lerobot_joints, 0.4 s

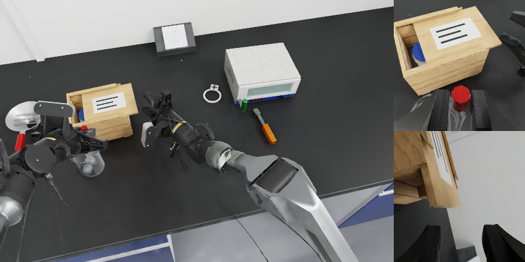R joints 29 147 -105 -2 -34 -71, 597 45 104, 86 51 -3, 16 -21 96, 33. L joints -7 97 -72 -28 24 35, 467 201 191, 72 -28 -64, -36 -93 0, 15. Camera 18 34 778, 55 -13 -82, -23 -97 0
{"right_j1.pos": 28.6, "right_j2.pos": 146.7, "right_j3.pos": -105.0, "right_j4.pos": -2.0, "right_j5.pos": -34.4, "right_j6.pos": -70.7, "right_grip.pos": 33, "left_j1.pos": -7.3, "left_j2.pos": 97.0, "left_j3.pos": -71.8, "left_j4.pos": -28.3, "left_j5.pos": 23.7, "left_j6.pos": 34.9, "left_grip.pos": 15}

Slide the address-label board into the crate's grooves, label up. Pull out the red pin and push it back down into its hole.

{"right_j1.pos": 24.5, "right_j2.pos": 147.1, "right_j3.pos": -109.4, "right_j4.pos": -21.0, "right_j5.pos": -30.3, "right_j6.pos": -28.6, "right_grip.pos": 34, "left_j1.pos": -7.3, "left_j2.pos": 97.0, "left_j3.pos": -71.8, "left_j4.pos": -28.3, "left_j5.pos": 23.7, "left_j6.pos": 34.9, "left_grip.pos": 0}
